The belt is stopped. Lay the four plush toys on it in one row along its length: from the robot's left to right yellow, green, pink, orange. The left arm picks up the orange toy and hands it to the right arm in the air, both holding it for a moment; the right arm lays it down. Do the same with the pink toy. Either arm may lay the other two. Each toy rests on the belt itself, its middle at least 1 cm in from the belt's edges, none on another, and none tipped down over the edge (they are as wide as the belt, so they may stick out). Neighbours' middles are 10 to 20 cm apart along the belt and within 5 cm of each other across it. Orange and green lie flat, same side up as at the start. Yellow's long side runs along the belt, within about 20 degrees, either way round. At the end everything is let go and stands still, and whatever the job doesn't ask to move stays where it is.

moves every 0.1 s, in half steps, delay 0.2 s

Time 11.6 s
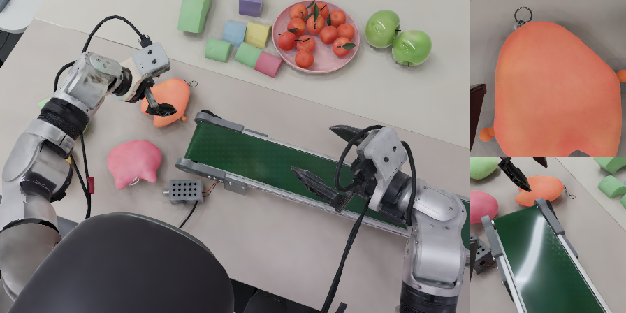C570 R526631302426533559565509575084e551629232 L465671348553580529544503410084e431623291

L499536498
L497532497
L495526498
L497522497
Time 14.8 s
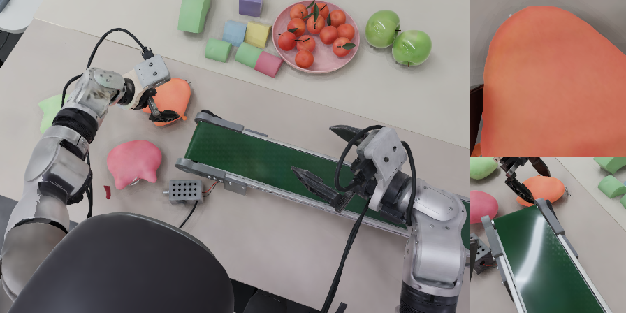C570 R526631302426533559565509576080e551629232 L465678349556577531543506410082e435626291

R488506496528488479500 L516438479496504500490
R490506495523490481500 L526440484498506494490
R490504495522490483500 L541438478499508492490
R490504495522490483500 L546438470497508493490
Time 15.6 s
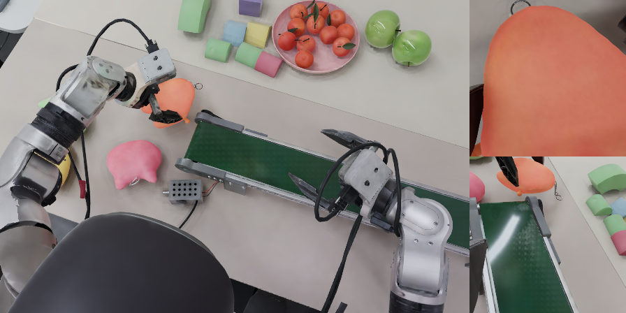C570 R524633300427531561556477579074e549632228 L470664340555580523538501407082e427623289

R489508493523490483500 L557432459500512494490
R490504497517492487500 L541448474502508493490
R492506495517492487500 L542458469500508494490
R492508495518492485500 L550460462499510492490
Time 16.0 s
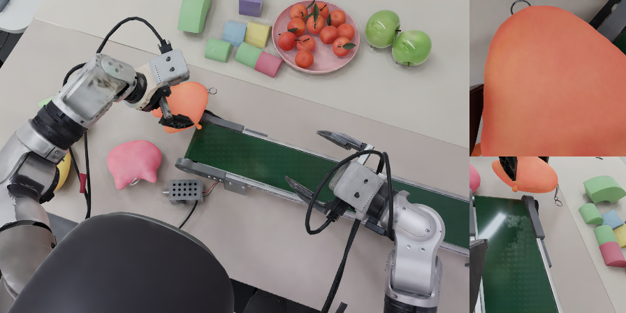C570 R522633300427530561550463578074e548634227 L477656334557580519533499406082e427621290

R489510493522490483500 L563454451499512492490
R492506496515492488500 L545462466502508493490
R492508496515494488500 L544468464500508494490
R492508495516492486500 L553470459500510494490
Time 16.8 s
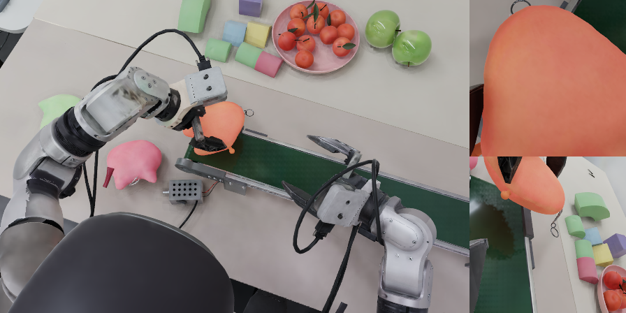C570 R521636299427530562536439571074e546636226 L494650319561579509523494403082e435623292

R490506495519492487500 L555472454500510494490
R490508497515494488500 L544474462500508496490
R492504496511496494500 L526480479500504496490
R490508495517492487500 L514484491
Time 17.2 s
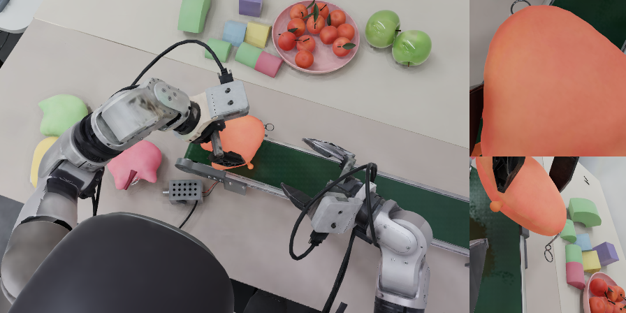C570 R520637298428529562528430566074e545637226 L502647312562578506519493402082e441625293

R487510494527488481500 L507488497
R485514493533486475500 L508488499
R484514491535486474500 L506488500
R486512490535486474500 L506488500e494486507
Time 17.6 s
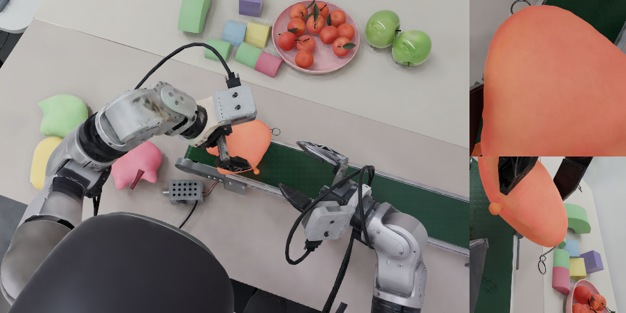C570 R518638298427528563517419556074e544638226 L503647311562578505518492402082e443624293

R486512490535486474500 L506490500e491486505
R491510493523490483500 L505492496
R490508495523490483500 L504498494
R490506495527488481500
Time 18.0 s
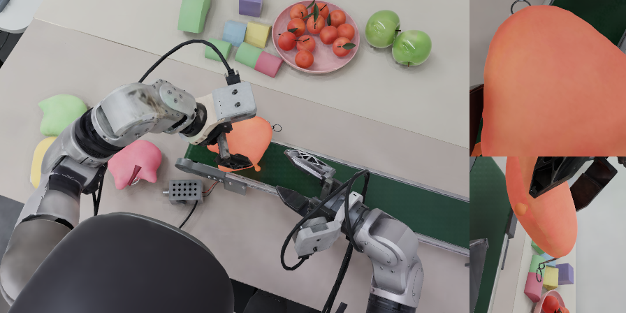C570 R516640297427527563500408540074e542639227 L503645311564577505517492402082e442623294

R490504495522490483500
R489506493523490483500
R487508494527488481500 Le489484504
R489506493522490485500 Le487482505
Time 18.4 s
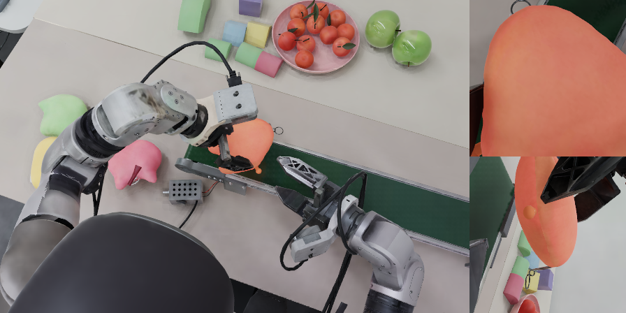C570 R515641296427527562489404527074e540641229 L503645310564577505517492402082e442623294

R496504495512494491500
R497500497 L503502497
R495500498
R494498500 L497502503
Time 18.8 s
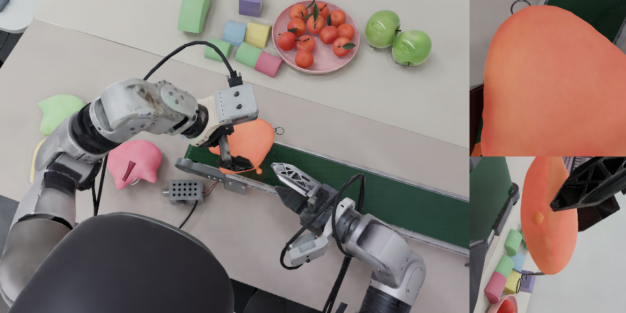C570 R514642295426526562480403517074e539642230 L504645310564577505517493402082e441621294

R496498500 L499500503
R496498500
hold
hold
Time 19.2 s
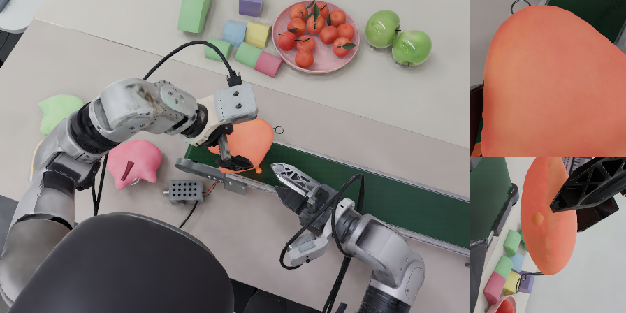C570 R514642295426526562481403517074e538642230 L503645311564577505517492402082e440621294

hold
hold
hold
R490502514
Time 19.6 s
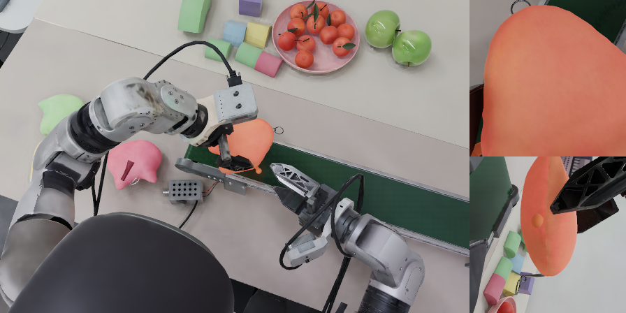C570 R514642295426526562481403517074e538642231 L503645311564577505517492402082e440621294

R483506528
R474518544497500499487
R474526544497502497487
R475526541496502495494
R487522528496502495500e497498516
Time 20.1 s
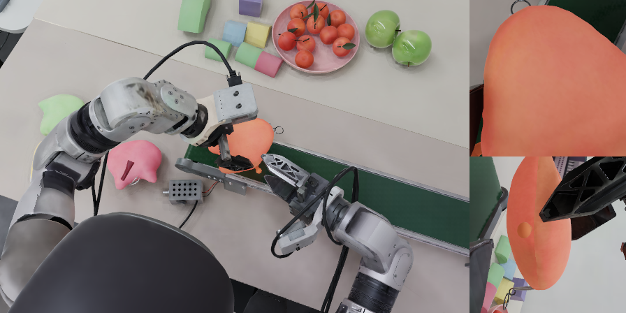C570 R509643302424523561482403515062e535643235 L503645311564577505517493402082e440621294

R489518521e503496507
R483518517
R482514520
R485512516
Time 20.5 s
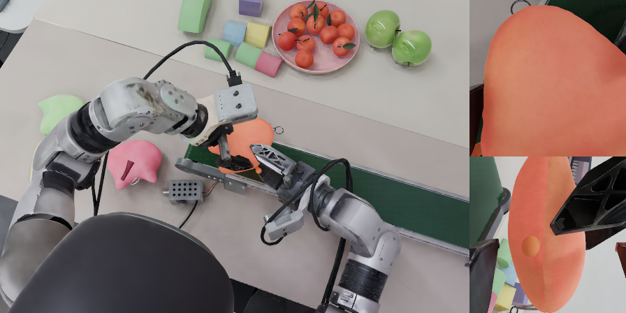C570 R505645306425524561481403515062e533643239 L503645311564577505517493402082e440621294

R488512513
R488510513
R488510513
R490510512e503498503
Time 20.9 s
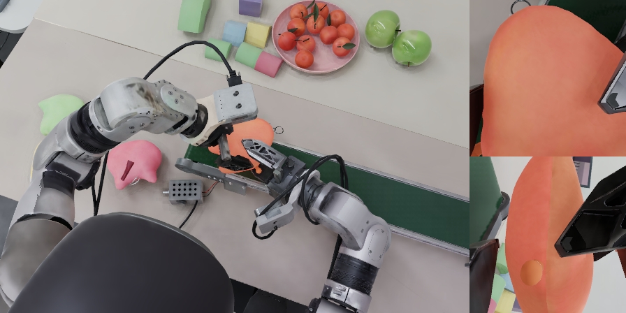C570 R503646308425525561481403516062e532643241 L503645311564577505517493402082e440621294

R493508509e508496499
R496506506497502499460
R497502503499502498460
R501504502499500496474
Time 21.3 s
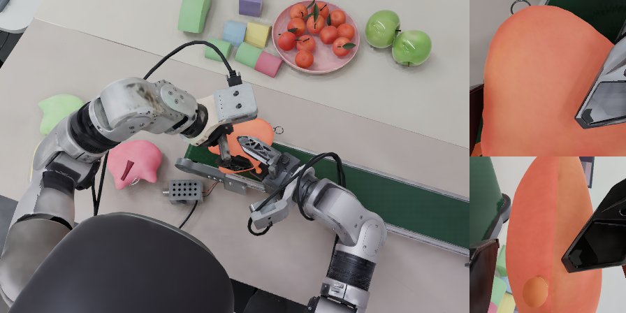C570 R501647310425524561482403516048e532643241 L503645311564577505517492402082e440621294

R500504500499500498477
R500506500499500498477
R500504500499500498477
R500504500
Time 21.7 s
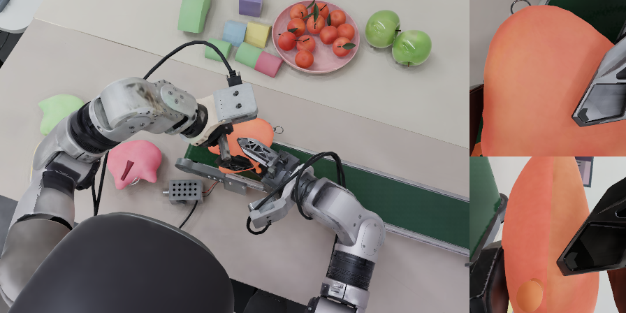C570 R501647310425525562481403516045e532643241 L503645311564577505517493402082e440621294

R500504500
hold
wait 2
L500500500500502500514
hold
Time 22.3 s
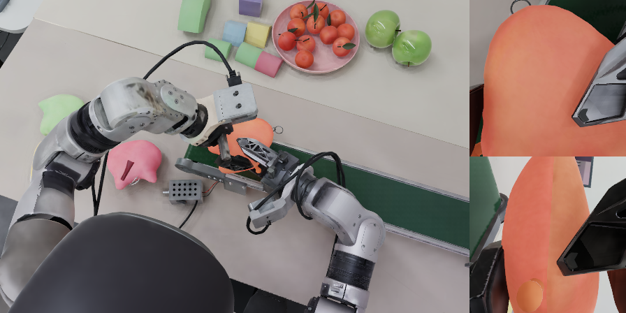C570 R501647310425525561481403516045e532643241 L503645311564577505517493402082e440621294

hold
hold
hold
hold
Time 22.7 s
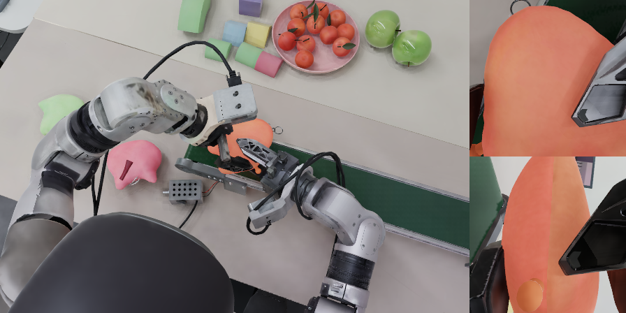C570 R501647310425525561480403516045e532643241 L503645311563577505517492402085e440621295

L499486503
L497476503
L492454507
L487438511
R497494499 L474446510499494503500e486452509
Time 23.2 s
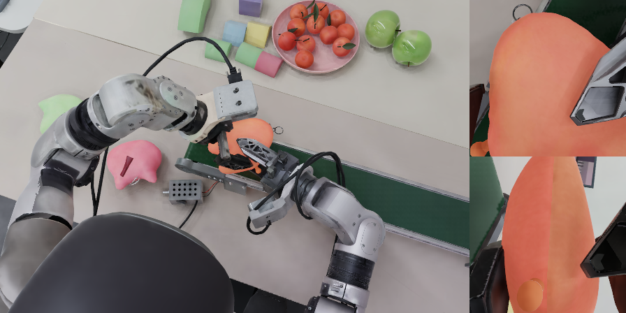C570 R501648310426527561479404517045e532643241 L504641312565576506516494401085e440617296

R497494499 L470454507498490501500e478458504
R521496492501508502490 L456486495501478497500
R544496486501516502490 L444512487504468494500
R568496483501524502490 L443520479504470492500
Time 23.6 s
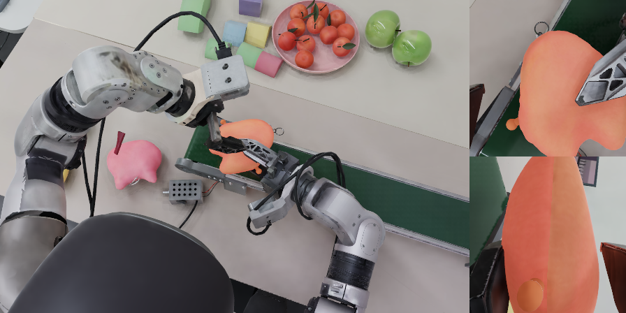C570 R502648309426527562480404518045e532643240 L499632314564576513523497403085e436612296

R577494482503528501490 L453510481505476492500e422502463
R582494480503530501490 L460508485507476491500e416472457
R557490487504522500490 L476510488504484494500
R558490489504522500490 L480516482500486494500
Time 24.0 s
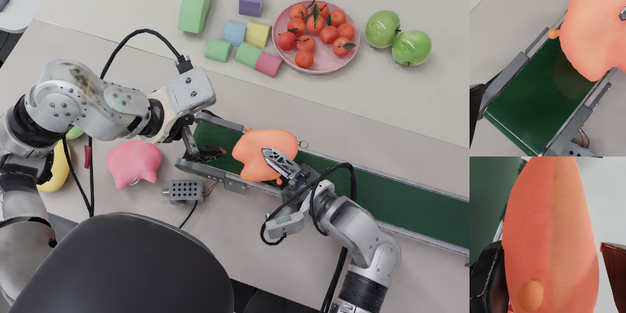C570 R514650305437528572483404522045e534644233 L488634313563572529541501409085e425613290

R567494484503524501490e514494463 L472518487500480494500
R583498477500530500490e518492457 L457522488503474497500
R559494487502522499490 L477512489502484495500
R557490487504522500490 L477514489502484495500
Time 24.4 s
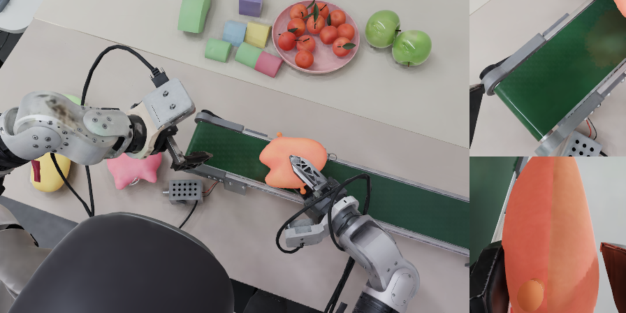C570 R526650302448529580485404525045e536644227 L482637311561569538551503414085e414608283

R568494483503524501490 L466518494502478495500
R585500477500530500490 L454516496507472495500
R563498485500522500490 L473500502511480494500
R564498483500524500490 L477496502512482493500
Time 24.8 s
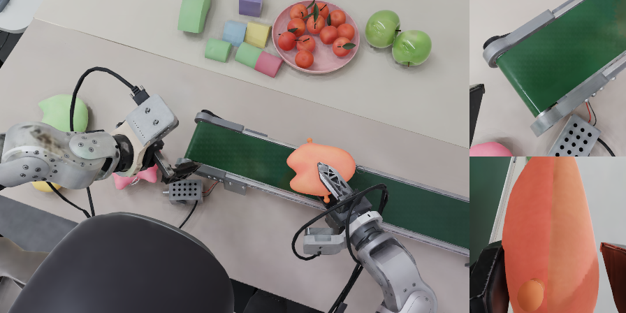C570 R536650299459528587489404526045e537643222 L476641308557569545561500421085e408603275

R573500479500526500490 L469504503511478494500
R588502473500532500490 L457512499511474496500
R566502482500524500490 L479492508514482493500
R567506479499524498490 L481486511517482494500
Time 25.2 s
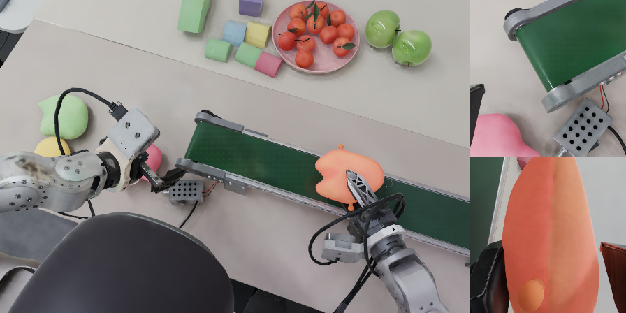C570 R547650296471527592493404527045e538642219 L470645306552567553571500430085e405600268

R576506476497526499490 L472502506512478498500
R589508471497532497490 L460520496506474500500
R566504477497524499490 L469518497504482505500
R566506477497524499490 L471520496503480503500
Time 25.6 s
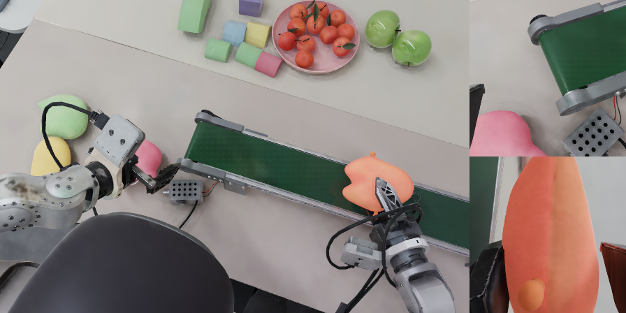C570 R559651293485528595497404528045e539641217 L467643308548559565580501440085e402604263

R576508474497526499490 L470526494501476504500
R585510470497530497490 L469532490499472503500
R585522470497526497490 L468540488499466503500
R584532469497522499490e529474498 L471542485498460501500
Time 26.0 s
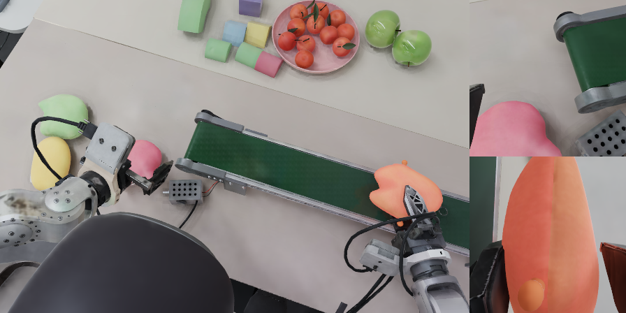C570 R570652290498528596501404528045e541639216 L462645308539556573587503451085e402608262

R557526476497514499490 L480536482496472500500e508514521
R542536480497506499490 L478546474491472503500
R537542484 L472548476491468505500
R532542484 L478540481493474503500
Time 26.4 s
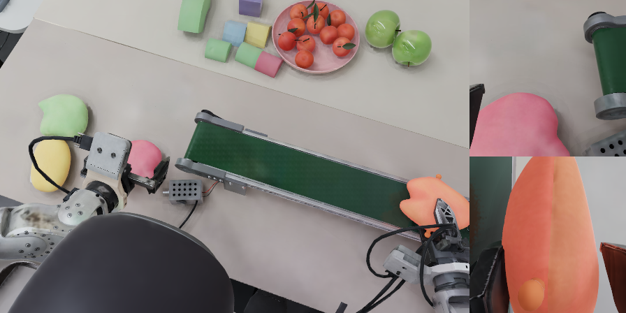C570 R580656287507527596503404527045e544636217 L460649309526553581595502468085e403613264

R516528486 L473538485495472508500
R505516490 L472540487496466506500
R502516489492502501490 L480534486496474506500
R503514490492502501490 L476532488496476508500
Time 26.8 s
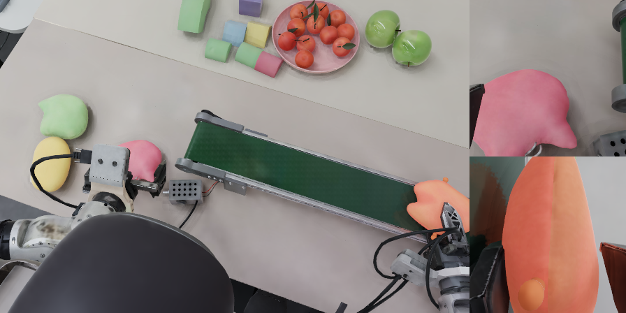C570 R584659286507526596503403525045e547633219 L457654307512554583599498487085e406623262

R505514490494502500490 L478530487496476508500
R503514490494502500490 L480532486498476505500
R503512490 L482524487498486507500e512530470
R501512491494500500490 L484522487496486506500e512526468
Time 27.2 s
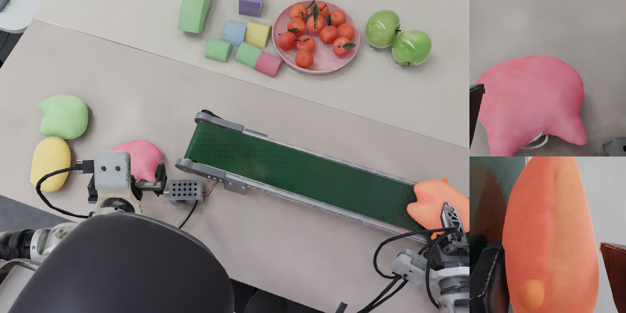C570 R584659286507525596503403525045e547633219 L455658307499554584600499503085e409631259

R500510494 L483520489496484506500
R500508496 L483522489498482505500
R500508496 L483522489498482505500
R499508496 L484522487497484503500
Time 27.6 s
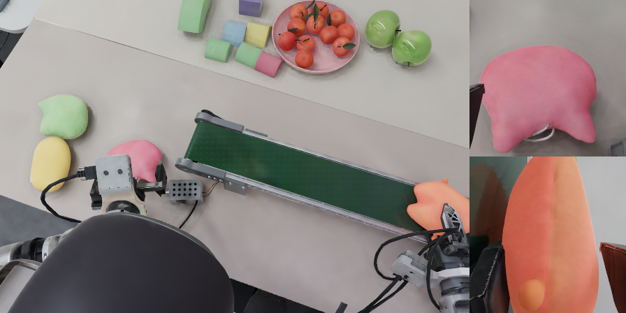C570 R584659285507527596503404526045e548633219 L453660307490554584599499512085e413636256

R499508496 L488518485495492504500e512516468
R499508498 L493512486495496504500e507510472
R499508498 L493508488496500506500
R499508498 L494504489
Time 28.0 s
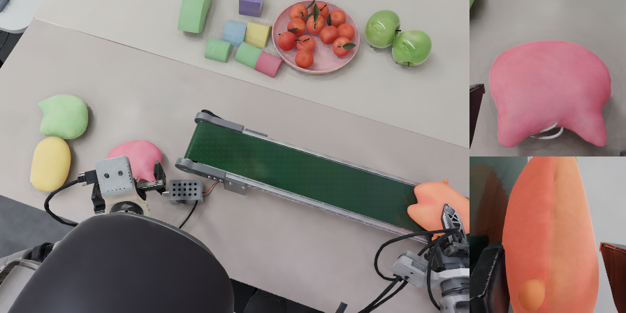C570 R584659285507526596503404526045e548633219 L452662306484554583598499520085e415639254

R499508498 L496506489
R499508498 L496506489
R499508498 L497506491
R499508498 L499504492
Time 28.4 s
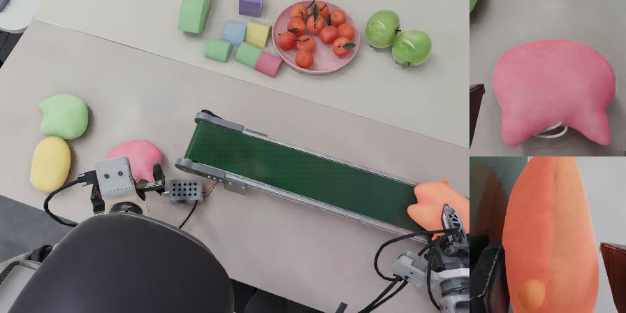C570 R584659285507526596503404526045e548633219 L452662306484554583598500519085e415639252

R499508498 L500504494
R499508498
R499508498
R499508498
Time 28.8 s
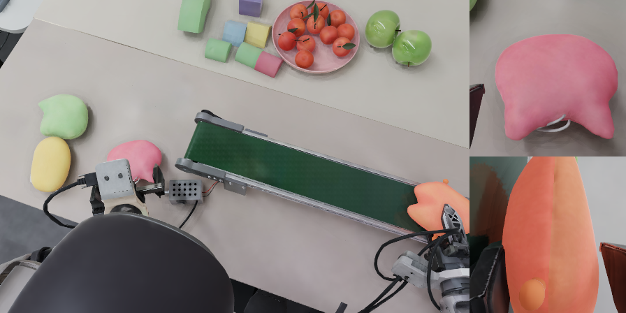C570 R584659285507526596503404526045e548633219 L452663305484555582598501519085e415639252

R499508498
R499504498498500501517 L500504489
R499502498498500501517 L502508478500498500500
R498498501496502501513 L505522474
R500500500494502502500 L505534474502496499500e520516444
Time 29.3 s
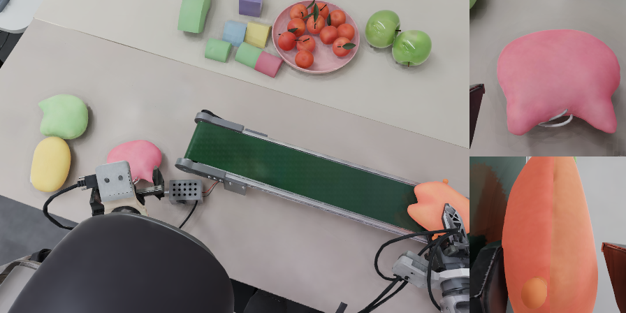C570 R584657285506525597502403525056e548633218 L451664303483555582598501519085e416640249

R498500484 L500544489e521514447
R497500465 L497544503
R496496450 L494534519
R495494453 L494528519
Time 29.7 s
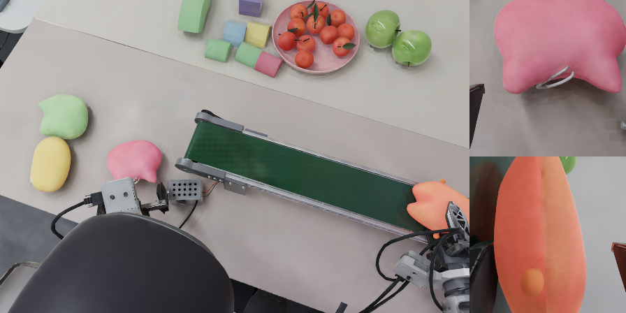C570 R585658283508527596503404527058e547633216 L452671300482555581598501521085e418642243

R493494464 L496518517
R494492472 L497512514e509506495
R495488476 L499510513e508506493
R497478482508500499500 L499506513
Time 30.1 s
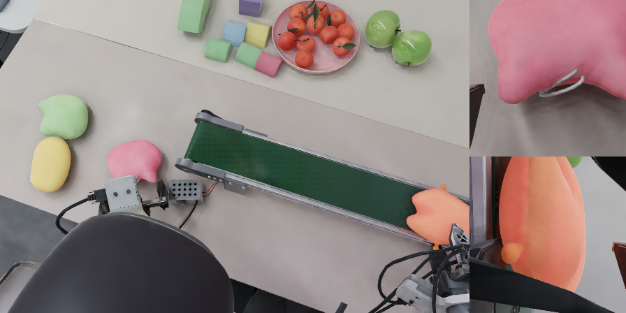C570 R584660274508532594503405532059e546632211 L451674303482554582598501521085e419642243

R500462496514500497500 L495506510
R502460499516500496500 L496506508
R502464499516500498500 L499504509
R501466497515498499500 L500504511
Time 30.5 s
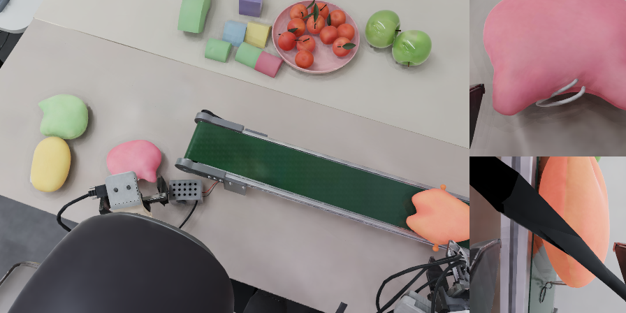C570 R583661269508535593504406535060e545632207 L451675305482554582598502521085e420643243

R501464497514498497500 L500504511
R503468501514500497500 L498504507
R503468507514500497500 L499502503
R503468514514500497500 L501502502499500498484
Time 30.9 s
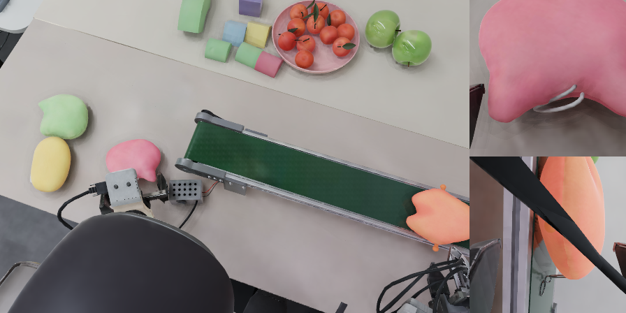C570 R583660266508535593504406535060e544631206 L451676306482555582598501521085e420643243

R504470511514500497500 L501502502499500498485
R504470511514500497500 L501502502499500498488
R504472511515500499500 L500500500500500500490
R503476509510500498500 L500500500500500500490
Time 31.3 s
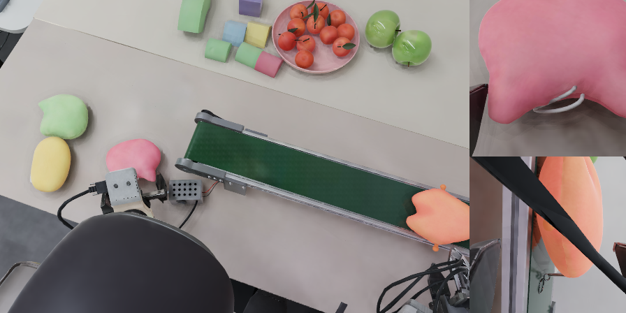C570 R583659267508533594504406533060e544631206 L451676306482555582598501521081e420643243

R503484507506500500500 L500500500500500500490
R501490504
hold
hold
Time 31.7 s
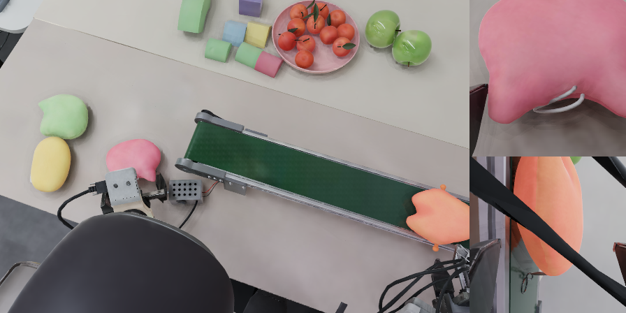C570 R584657268509529595504404529060e544631206 L451676306482555582598501521081e420643243

hold
hold
L500486500
L500472500
L507450502499506498490
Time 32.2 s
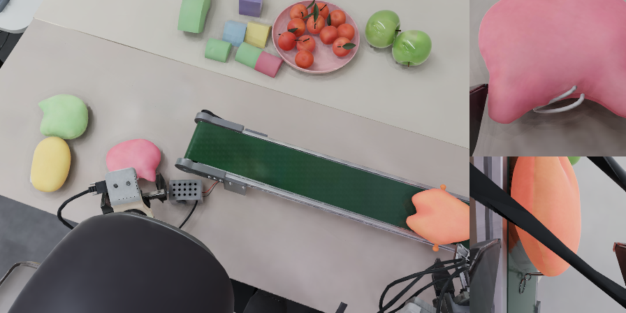C570 R583656268509529595504404529060e544631206 L451676306482555582598501520081e419643244

L511436502501510497490
L522438502501524497490
L532448501500534496490
L539454501499542496490e473474519
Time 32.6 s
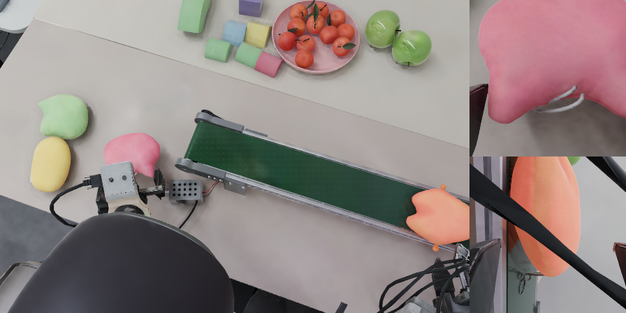C570 R583656268508529595504404529060e544631206 L452666307488555583599501514081e416641247

L542456499500544494490e474472522
R482490504500494500514 L543456501500544494490
R464480511500488500514 L540458500500544494490
R442466517502482499507 L539464501498540494490
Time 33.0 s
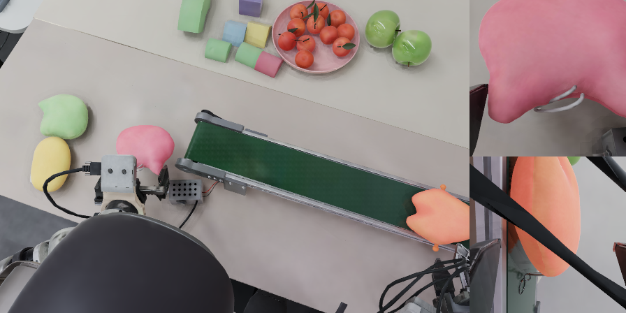C570 R583656268508530595503405530066e544631205 L458659307510555583599499488081e411635251

R430462520503478501500 L534470500499534496490
R427456523504476500500 L532474501500530496490
R452470516503484501500 L520484501500518496490
R447478518501484502500 L520484501500518496490
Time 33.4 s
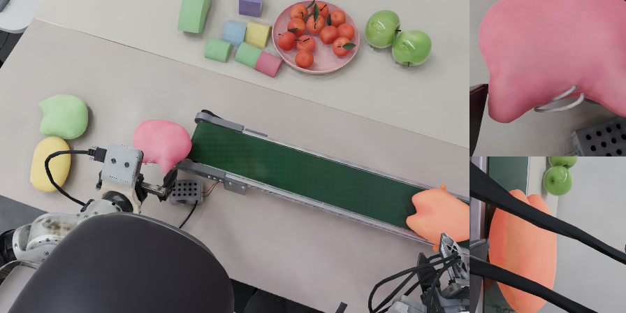C570 R573650272496529596499404529073e542632203 L465654307530556577594497466081e407629256

R437482519501480502500 L527482503501524497490
R430476524503476503500 L529482504501528497490
R426484525501474504500 L531486503501530497490
R423490529500470504500 L532490505501530497490
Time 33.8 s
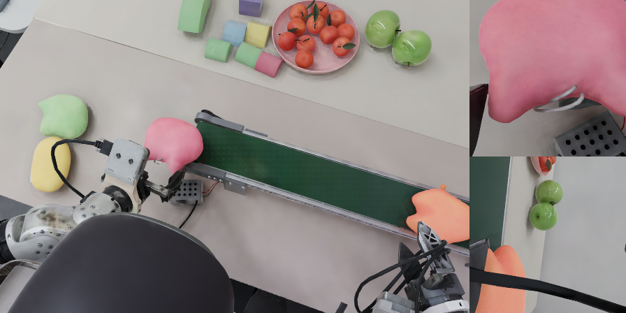C570 R562645275484528595495404527073e541632202 L470651306542555572588495452081e406626260

R429494527499472503500 L530490506501528497490
R430498528501472502500 L530492506501528497490
R426502530501470502500 L532492505499528498490
R431502528499472503500 L528492507501526497490
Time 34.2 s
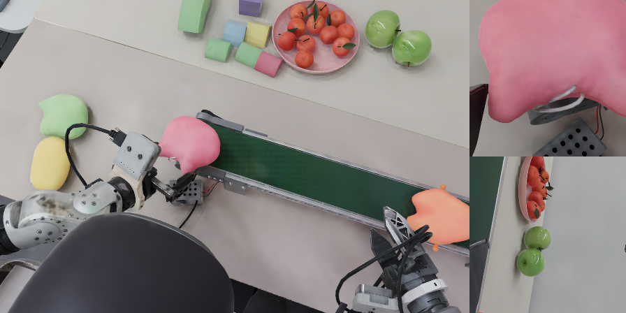C570 R550643280467527590490404526073e542632204 L476650306556554562577493437081e406623264

R427506527499472503500 L529496502499528498490
R423504529500470504500 L531496503500530500490
R430504528500472504500 L528494507502526499490
R429506527497470503500 L526496505500526500490
